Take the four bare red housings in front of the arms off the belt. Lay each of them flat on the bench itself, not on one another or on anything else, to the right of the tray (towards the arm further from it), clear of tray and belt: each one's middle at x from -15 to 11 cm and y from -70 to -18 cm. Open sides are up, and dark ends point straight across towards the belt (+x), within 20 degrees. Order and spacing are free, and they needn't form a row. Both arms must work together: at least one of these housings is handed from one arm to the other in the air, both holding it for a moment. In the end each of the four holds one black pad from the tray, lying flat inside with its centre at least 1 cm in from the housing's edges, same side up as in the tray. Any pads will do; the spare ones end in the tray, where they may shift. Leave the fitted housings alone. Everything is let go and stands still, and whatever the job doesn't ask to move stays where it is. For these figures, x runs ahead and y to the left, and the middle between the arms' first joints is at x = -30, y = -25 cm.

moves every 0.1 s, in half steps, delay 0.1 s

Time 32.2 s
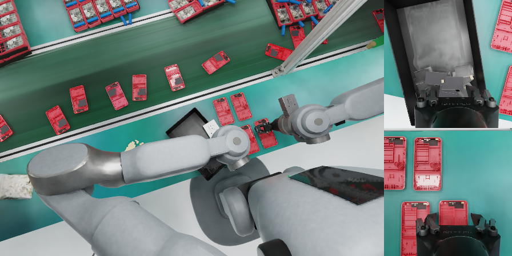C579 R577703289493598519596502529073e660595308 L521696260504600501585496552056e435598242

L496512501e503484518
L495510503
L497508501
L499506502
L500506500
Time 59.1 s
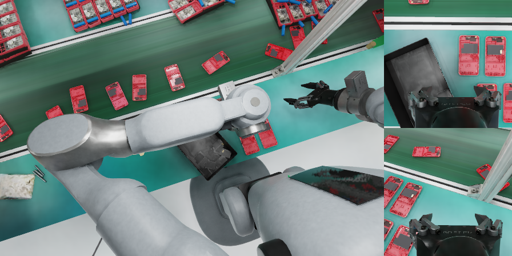C579 R598678318463580546580502560090e698569262 L525677282501600509595497532089e441591256

L501490471e497462510
L497494491
hold
hold
hold
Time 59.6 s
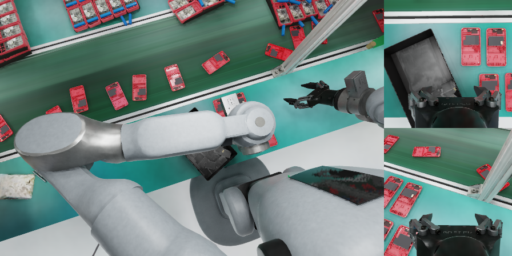C579 R598678318463580546580502560090e698569262 L525675277500599511595497531089e440587256

hold
hold
hold
hold
hold
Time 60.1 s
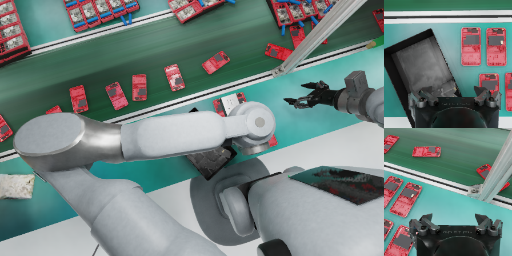C579 R598678318463580546580502560090e698569262 L525675276500599511595497530089e440587256

hold
hold
hold
hold
hold
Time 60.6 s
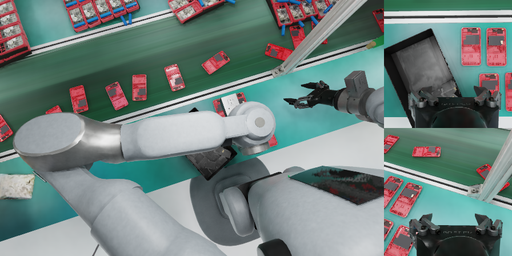C579 R598678318463580546580502560090e698569262 L525675276500599511595497531089e440587256

done
